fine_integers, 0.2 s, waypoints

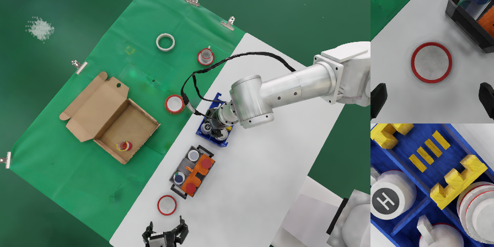R 376 -65 65, 11 13 -99, -77 64 0, 42. L 316 341 100, 23 -25 -94, -71 -70 1, 108. Camera 402 84 886, 8 -13 -99, -83 -55 0
37635,-6486,6515,-12695,27002,1055,4167,31635,34098,9962,27303,-11457,4779,10787

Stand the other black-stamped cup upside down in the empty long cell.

37462,-6484,5689,-12636,27074,1093,2810,31638,34098,9964,27294,-11467,4786,10972
